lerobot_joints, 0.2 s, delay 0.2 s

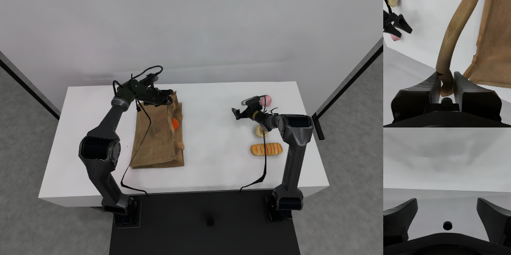R joints -8 134 -63 -41 -37 23, 513 -233 75, 75 38 -54, -42 91 5, 93. L joints -11 103 -86 -33 54 1, 420 133 280, 31 -52 -80, 1 84 -54, 16. Camera -144 33 1092, 47 0 -88, -2 -100 -1
{"right_j1.pos": -8.3, "right_j2.pos": 133.6, "right_j3.pos": -62.8, "right_j4.pos": -41.1, "right_j5.pos": -36.6, "right_j6.pos": 23.0, "right_grip.pos": 94, "left_j1.pos": -11.4, "left_j2.pos": 103.5, "left_j3.pos": -85.9, "left_j4.pos": -33.2, "left_j5.pos": 54.2, "left_j6.pos": 0.5, "left_grip.pos": 16}

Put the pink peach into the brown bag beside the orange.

{"right_j1.pos": -13.7, "right_j2.pos": 133.8, "right_j3.pos": -68.3, "right_j4.pos": -10.3, "right_j5.pos": -24.4, "right_j6.pos": 7.2, "right_grip.pos": 90, "left_j1.pos": -11.4, "left_j2.pos": 103.5, "left_j3.pos": -85.9, "left_j4.pos": -33.2, "left_j5.pos": 54.2, "left_j6.pos": 0.5, "left_grip.pos": 9}
